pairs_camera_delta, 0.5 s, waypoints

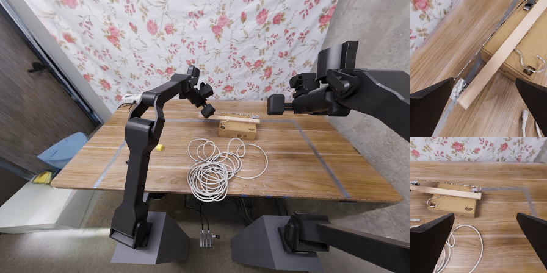R 295 -101 463, 5 -6 100, 100 1 -5, 86. L 15 -153 693, 51 24 83, 48 72 -50, 86. Camera 543, -1 -69 -72

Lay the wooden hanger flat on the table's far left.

L: position x=+30 y=+17 z=+25 rotation rx=+0.5 ry=+3.9 rz=+4.8
